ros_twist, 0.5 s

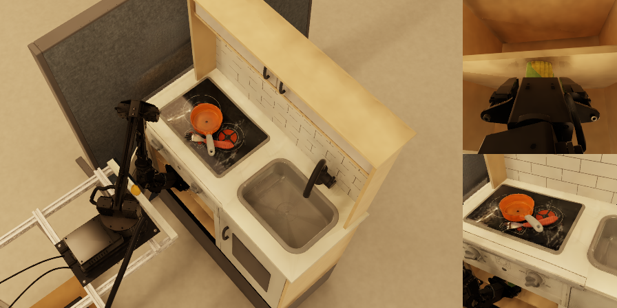R 247 96 -212, 78 -12 -61, 14 99 -1, 55. Camera -107 -574 1390, 28 36 -89, 79 -62 0

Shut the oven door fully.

twist: {linear: {x: -0.039, y: 0.011, z: 0.021}, angular: {x: 0.00, y: 0.21, z: -0.04}}
gripper: {position: 0.056}
